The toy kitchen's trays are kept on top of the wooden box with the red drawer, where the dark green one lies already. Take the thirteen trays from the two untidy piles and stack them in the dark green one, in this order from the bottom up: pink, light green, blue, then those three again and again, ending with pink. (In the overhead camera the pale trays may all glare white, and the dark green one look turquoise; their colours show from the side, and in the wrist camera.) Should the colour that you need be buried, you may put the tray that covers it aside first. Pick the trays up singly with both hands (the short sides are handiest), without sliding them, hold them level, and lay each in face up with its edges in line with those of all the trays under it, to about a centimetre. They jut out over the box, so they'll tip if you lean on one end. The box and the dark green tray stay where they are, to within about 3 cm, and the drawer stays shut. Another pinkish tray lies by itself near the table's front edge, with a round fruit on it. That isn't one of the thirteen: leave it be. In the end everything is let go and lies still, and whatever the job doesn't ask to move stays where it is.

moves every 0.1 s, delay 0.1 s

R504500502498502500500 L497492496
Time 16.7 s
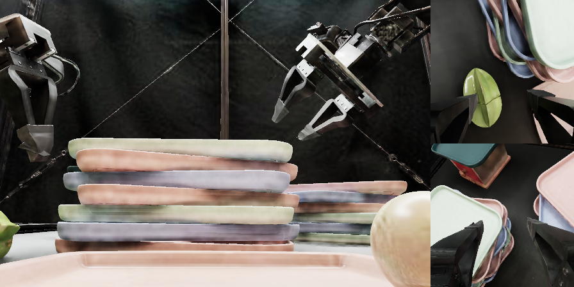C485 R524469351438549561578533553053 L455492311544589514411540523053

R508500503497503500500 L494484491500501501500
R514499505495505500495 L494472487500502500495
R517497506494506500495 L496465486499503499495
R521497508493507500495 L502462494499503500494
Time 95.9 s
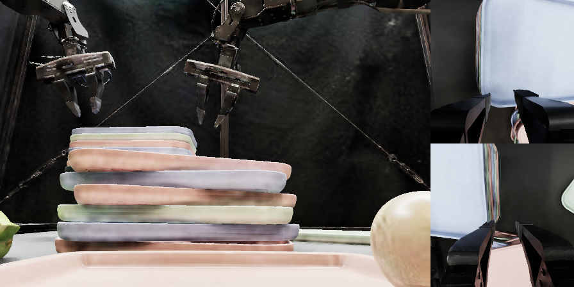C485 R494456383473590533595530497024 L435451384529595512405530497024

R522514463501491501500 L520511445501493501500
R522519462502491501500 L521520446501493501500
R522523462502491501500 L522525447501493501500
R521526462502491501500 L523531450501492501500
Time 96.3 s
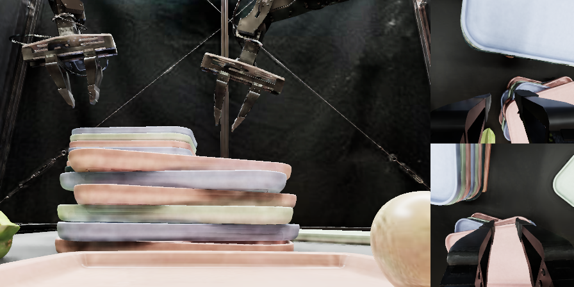C485 R502462369469590531595530508024 L443455363527595514405529486024

R521528462501492500500 L523535452501493501500
R519528463501492500500 L523537455502493501500
R518527464501492500500 L522539456502493501500
R516526468501493500500 L521538460502494501500
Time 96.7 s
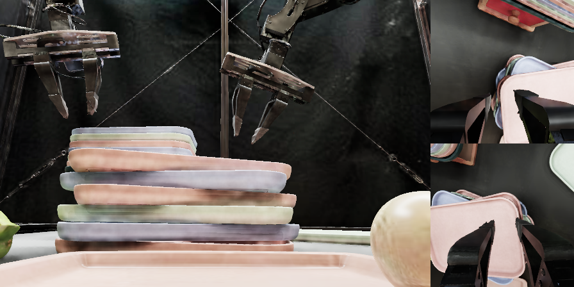C485 R510471355465589529594531517024 L451467345525596516407528475024

R515525471501493500500 L519536464502495501500
R512522476501494500500 L516530471502496501500
R510519481501495500500 L514525477501497501500
R505512490 L508516488
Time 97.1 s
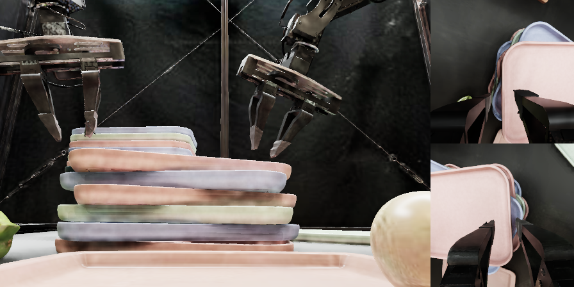C485 R515479345462589527592531525024 L458479331523596518409528469024

R502507496 L503508497
R501504501 L501502502
R500503501 L500500503
R500502501 L500500503
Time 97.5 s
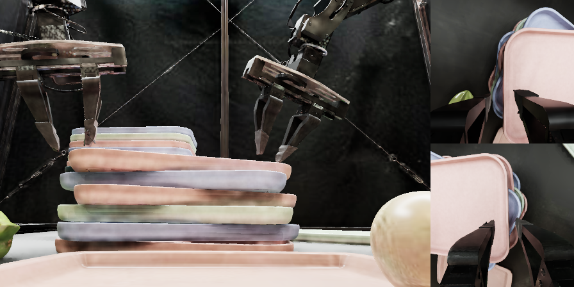C485 R516480343461588526591532527024 L459482329523596518409527468024

R500503501 L500500503
R500503501 L500501503
R500503501 L500500502
R500503501
R500503501
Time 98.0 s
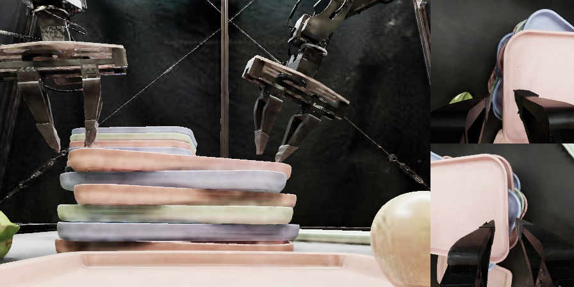C485 R516480343461588526591532527024 L459482329522596519409527468024

R500502501
hold
hold
hold
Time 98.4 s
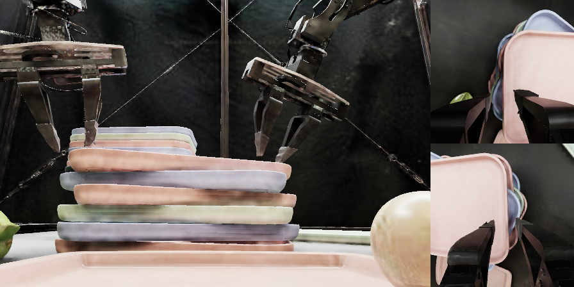C485 R516481343462589526591531527024 L459482330522596519409527468024

hold
R499505501 L502505500
R498511500 L503511500
R498515499 L504515501
R498517499 L503516502
R499515499 L502515502
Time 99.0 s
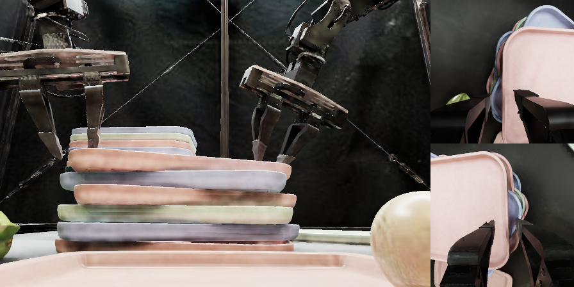C485 R515484343462589526591531527024 L460485329523596519409528469024

R499513499 L501514502
R500510499500500500494 L500511503501499501494
R500508499500500500494 L500508503501499501494
R501505499500500500489 L499505502500499501489
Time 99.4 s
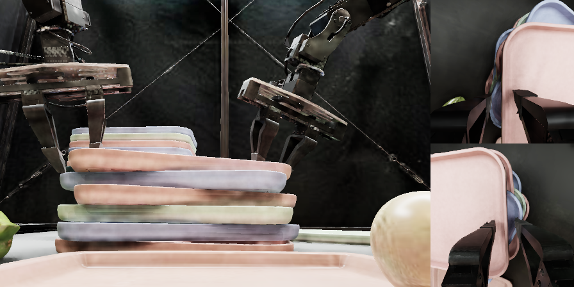C485 R514488343461588527591532527021 L461489330523595519409528468021

R501503499500499499492 L498504502500500501491
R501502499500499499495 L498503502500500501495
R502502499 L498503502
L498503502
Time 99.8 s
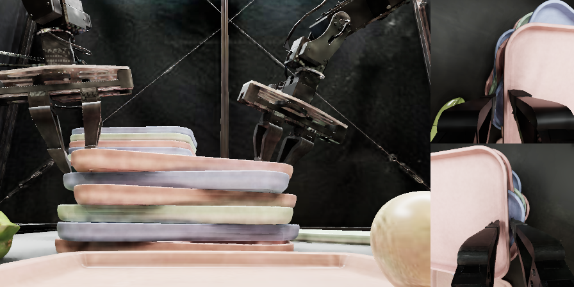C485 R514489343462588527591532527012 L462489330522595519409528468012

L498503502
R501500499500500500489 L498503502500499500488
R501500500500500500489 L498503502500499500488
L498503501
L497503501
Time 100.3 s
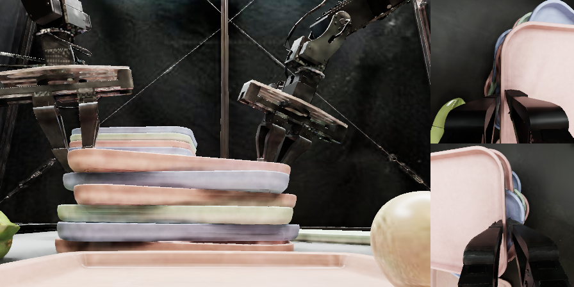C485 R514489343462588527591532527004 L462489330523595519409528469005

L498502501
R500493499 L498496501
R500485499 L498490501
R497473499500502500497 L496478504500500501496
R495464499 L492468506500501501496
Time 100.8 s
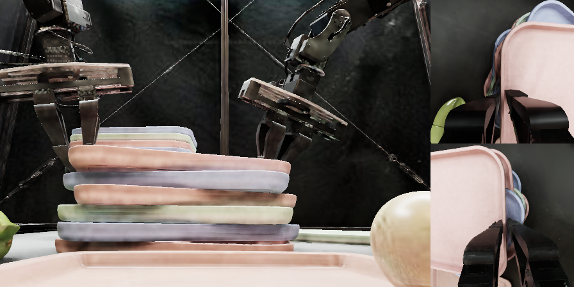C485 R514487343462589526591531527004 L462487330523595519409528469005

R492454501500504501497 L488458510500502501496
R490447503500505501497 L486452513499503500496
R488443506500506501497 L484449518499504500496
R487441509500506501497 L482447521499504500496
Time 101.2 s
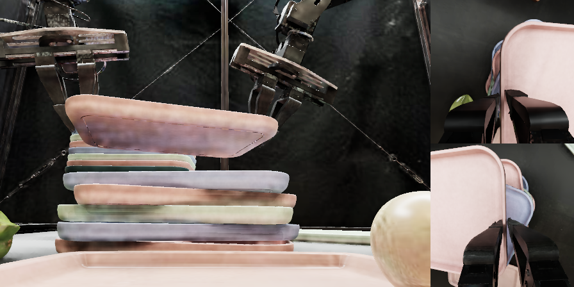C485 R511474343464589528592531522004 L458474333524595518407528474005

R484443514501507501497 L481449527499504500496
R483447519501507500497 L479452532499505500496
R481454527501508500497 L478459540500505500496
R480461532501508501497 L477466546499505500496
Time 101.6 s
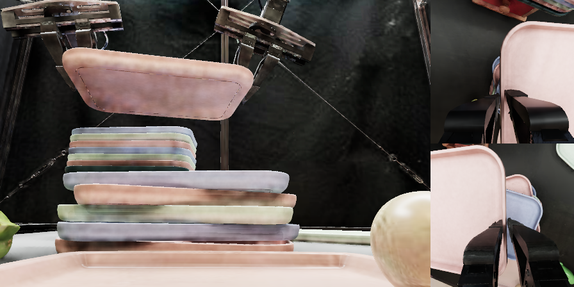C485 R506457348466589531594531514004 L452457342525595516405528483005

R479470539501508501497 L477476553499505500496
R478477544501508501497 L476483558499505500496
R477485549501507501497 L477491561499504499496
R477491551501507501497 L477496563499504499496
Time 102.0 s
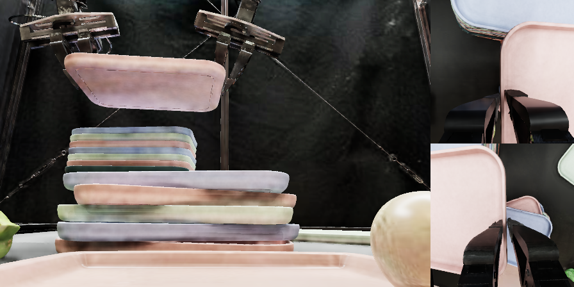C485 R498449361470589534595531505004 L443449360526596513404527493005

R479496553501507501497 L479502564500504499496
R480499552501507501497 L480505564500504498496
R482502549501506501497 L483508560500503498496
R484503547502506501497 L484509557500503498496
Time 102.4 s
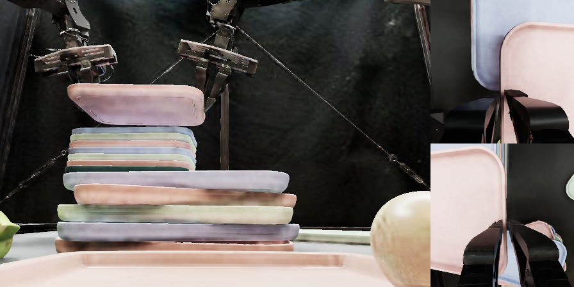C485 R490451378473589536595530497004 L436451382527596510404527500005

R487503540502505501497 L487509548501502498496
R489502534502504502497 L490508541501502498496
R494497522502503502497 L495502526
R498491513 L498497515
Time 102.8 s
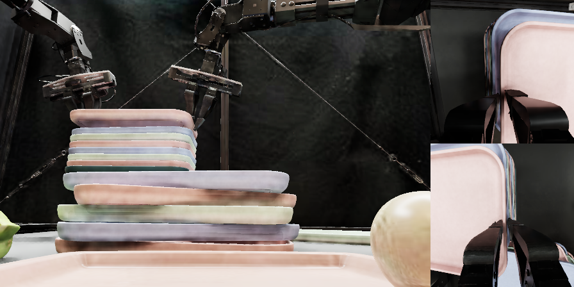C485 R485457390475590537595530492004 L431457396528596507404527505005

R500488506 L500494508502498498496
R501487505 L501493506503498498496
R501487505 L501493506503499498496
R500489503 L501494505
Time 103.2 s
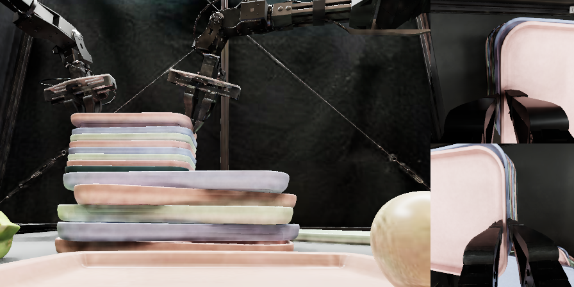C485 R485457391476589538595530491004 L431457398528596508404528505005

R500491502 L500496503
R500493501 L500497502
R500494500 L500498501
R500495499 L500498500
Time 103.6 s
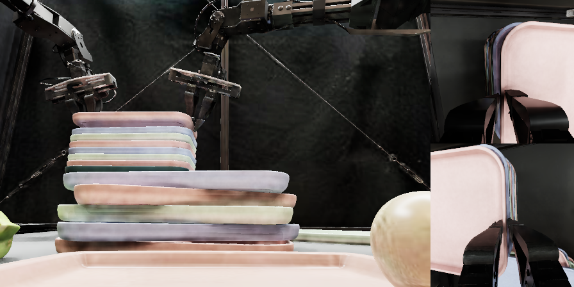C485 R485456392476589539595530492004 L431456399529595509404529505005

R500495500
R500496499
R500497499
R500497499
R500497499
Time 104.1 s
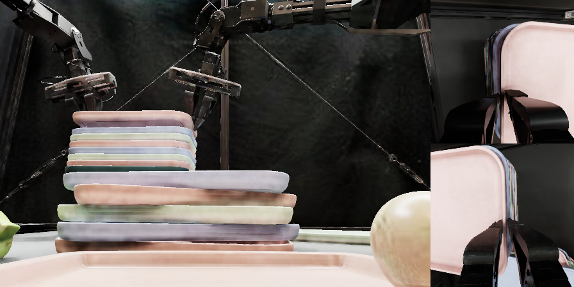C485 R485455392475589539595530492005 L431455399529595510404529505005

hold
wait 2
R500503501 L500506500
R500507502 L500510500
R500510502 L500513499
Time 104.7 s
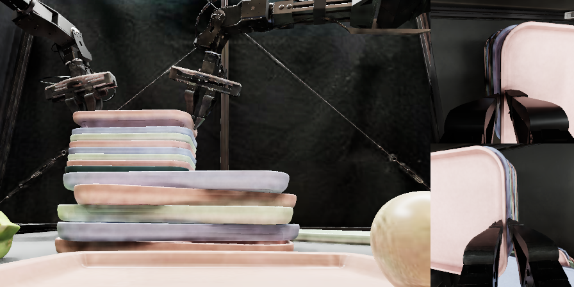C485 R485455392475588539595531491004 L431455400530595511404529505005

R500513501500500499497 L501515498499500499496
R500510500 L501513498
R501507500 L501509497
R500506499499500499514 L500507497498500500514
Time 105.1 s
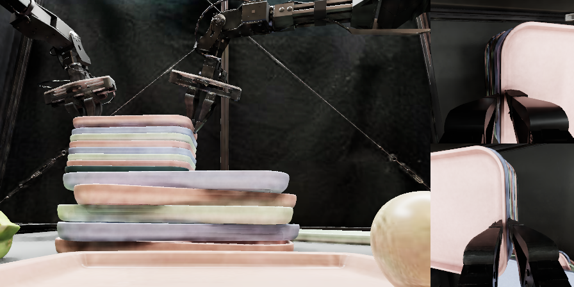C485 R485457393475588540595531492004 L431458400530595512405530505005

R500506500500500499510 L500507496498500501510
R500505500500499499506 L501506496498500501506
R501506500 L502506495
R501507500 L503505496
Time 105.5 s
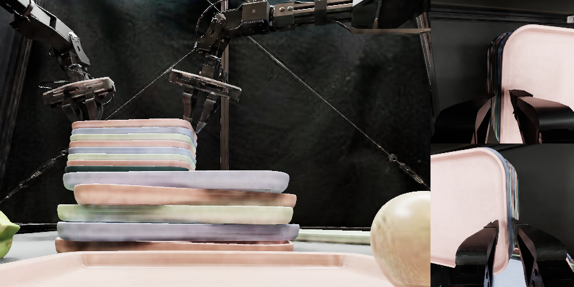C485 R484457393474588539594532491014 L430458400530595512405530503014

R501505499 L502504497
R501501500500499498508 L502500498499501500507
R502498500500500499508 L502498498500501500507
R502488500500500500508 L499491498500501500509
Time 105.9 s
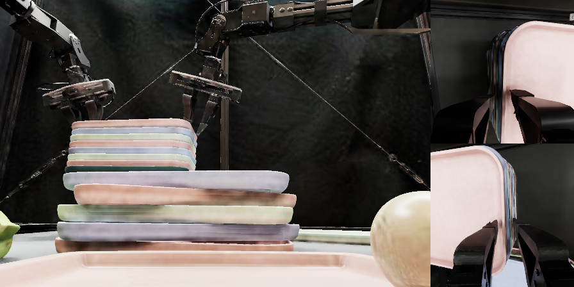C485 R485457393475589539595530491019 L430459400530595511404529503018

R502480501 L498484499500501500505
R510478499500501500500 L503473500501502500500
R516481498501503501500 L510466502503502499500
R525489497501504501500 L525466501504504500500
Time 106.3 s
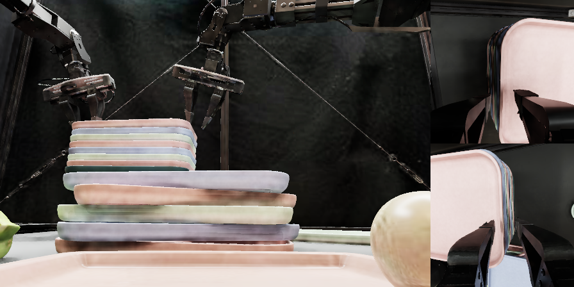C485 R487453392476589539595530491024 L431455399529595508404529504024

R531499496501505501500 L538470499504505500500
R536509494501506500500 L551476498504507501500
R540515494501507500500 L558480499505507501500
R544520494501507500500 L564484498505507501500
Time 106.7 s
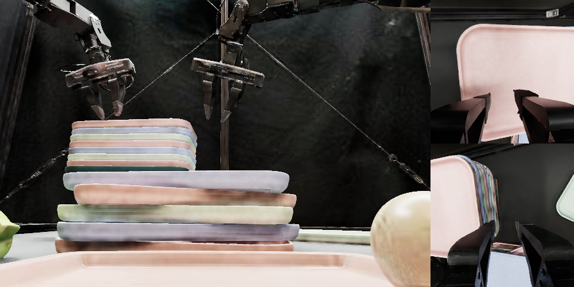C485 R498451390477588542594531485024 L444447398529595510404528510024

R547523493501507499500 L567486498505507501500
R549527493501508499500 L568489498505507501500
R551530493502508499500 L568493498506508501500
R552532494502508499500 L568498498506508501500
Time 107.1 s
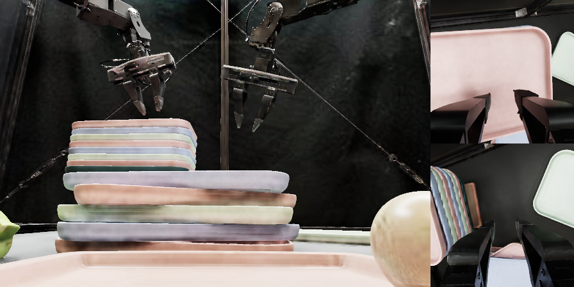C485 R515458386480587545592532477024 L467445397527596511405525518024

R553534494502509498500 L567501498506508501500
R554537493501509498500 L566506498506508500500
R554538493501509498500 L564511498506508500500
R554537493501509498500 L561518499506508500500
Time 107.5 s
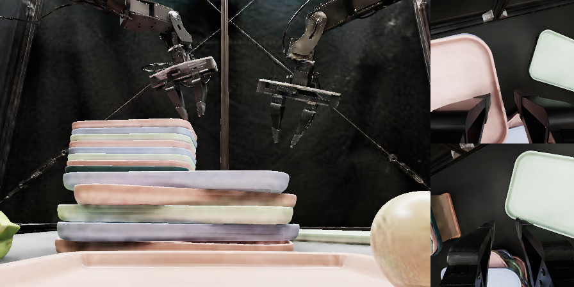C485 R532467383484586549589534469024 L490450396526596513407521529024

R554539493501509497500 L559524499506508500500
R553540493501508497500 L553531498506508500500
R553541493501508497500 L549535498506507499500
R552541493500508497500 L542540499506507499500
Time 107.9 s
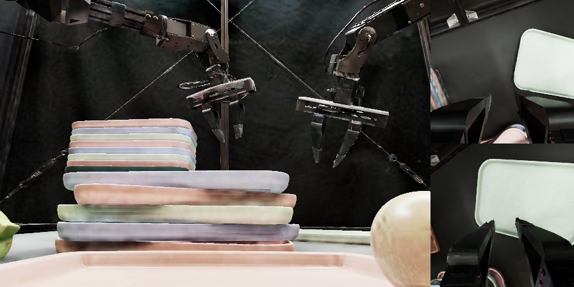C485 R550477380489584552584536460024 L509464395524596515409517538024

R550541493500508496500 L536542500506507498500
R547540494500508496500 L528544500506507499500
R545539493500507496500 L522544501506507499500
R541537494500506496500 L514544500505507499500
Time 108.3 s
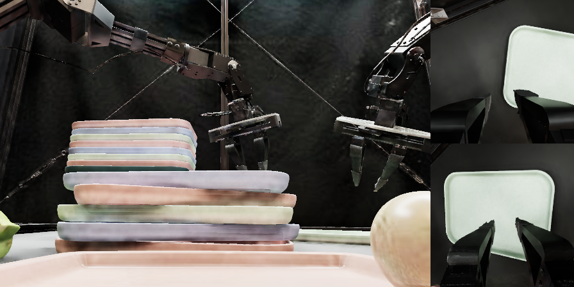C485 R566488377493584555580538453024 L521483395525595518412514545024

R538535494500506495500 L509543500504506499500
R532532495499505495500 L505535500504505499500
R528529496499504495500 L502528500504505500500
R520521498498503495500 L502511500503504499500
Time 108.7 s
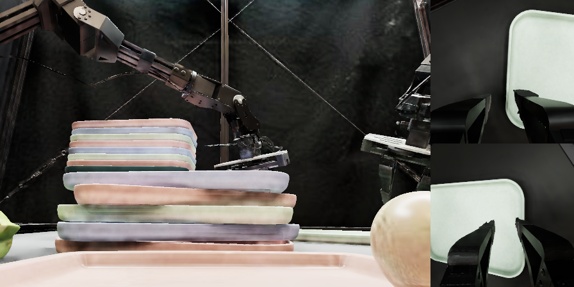C485 R576496375496583556576539448024 L523501395525595519414512550024

R513515498498502495500 L502499500502503499500
R510512498498501494500 L503490500502502498500
R509511498498501494500 L503489500
R509511498498501495500 L503488501
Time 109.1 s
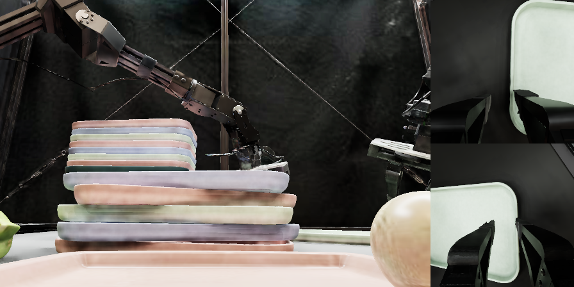C485 R578498375496582556575540447024 L522505395525595519415511552024

R509511498498501495500 L503488500
R507508499499501496500 L503489500
R504504500 L503489500
R503503500 L503490500
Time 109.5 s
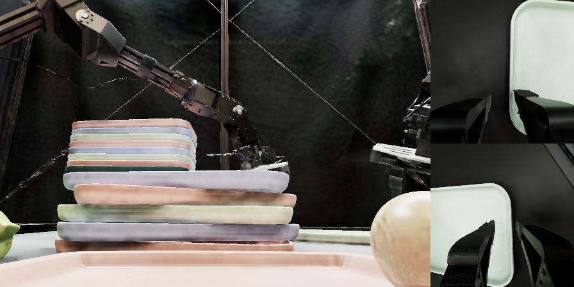C485 R579500375499583555576536447024 L523505395525595520416511553024

R502501500 L502492501
L501495501
L500497501
hold
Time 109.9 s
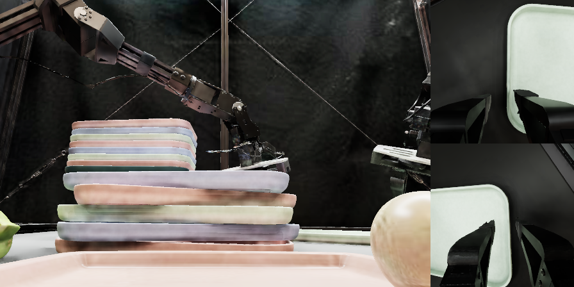C485 R580501375500583555577536446024 L523503395526594520416512553024

hold
hold
hold
R499506500 L502507499
R498511501 L503514499
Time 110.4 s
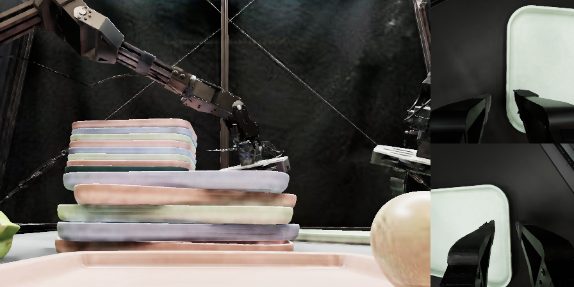C485 R580501375500583555576536446024 L523503395526594521416512553024

R498514501 L503520498
R498514501 L503527497
R498513501 L502530495
R498511500 L500528496
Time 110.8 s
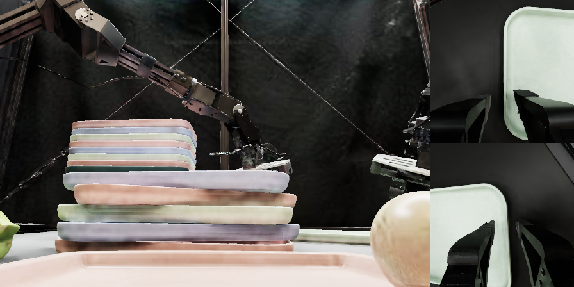C485 R579505376501583555576536445024 L525505395528594521417513554024

R498508500500499499494 L500524497499499502494
R498506500500499499494 L499522497499499502494
R498504500500499500489 L499518497499500502489
R498501500500499500492 L499515496499500502492
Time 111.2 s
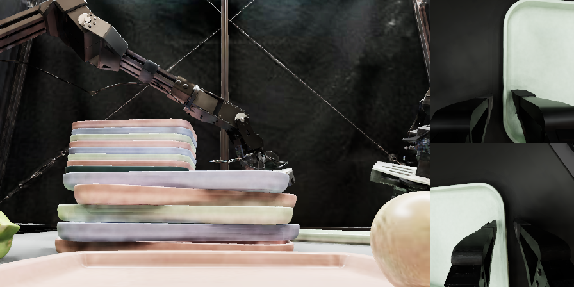C485 R579508376501583555576535446018 L525509395528594522416512553018

R499501500500500500495 L498513497499500502495
L498513497
L498514497
L498514497
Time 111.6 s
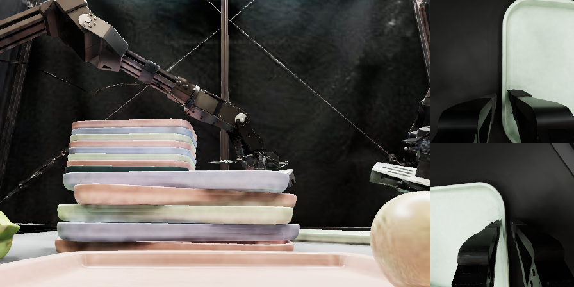C485 R579508376501583555576535446011 L526509395528594522417512554012

R498499500500500501489 L498513498499499502489
R499499500500500501489 L498512498499500501489
L496513499499499502495
L496513499499499502495
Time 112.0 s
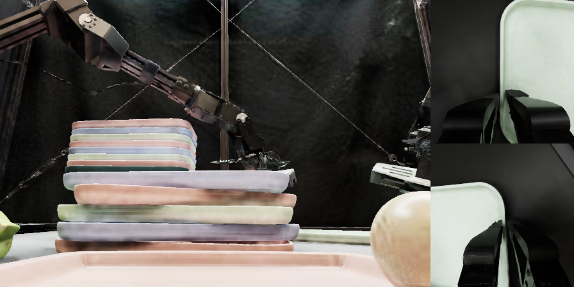C485 R579509376502583555577535446005 L526509394528593522417513554006

L495513499499500502495
R500494500 L496499498
R499488500 L496484499
R499475502500499501497 L496471498499498502495
R499465505501499500497 L495462500499497502495
R498454508501498500497 L493452501500496501495
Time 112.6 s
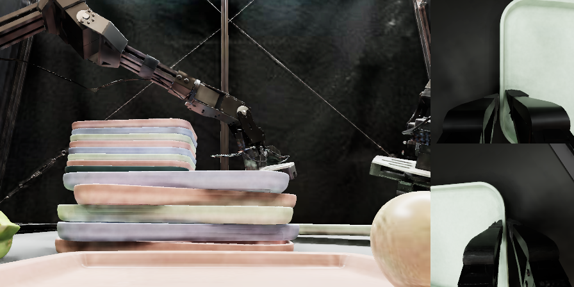C485 R579504375500584555578534447005 L526504393526594521416512553006

R496448510501497501497 L492444502500495500495
R492442511500497501497 L488437503501494499495
R489438512500497501497 L484434502501494500495
R482436513500496502497 L477433502501493500495
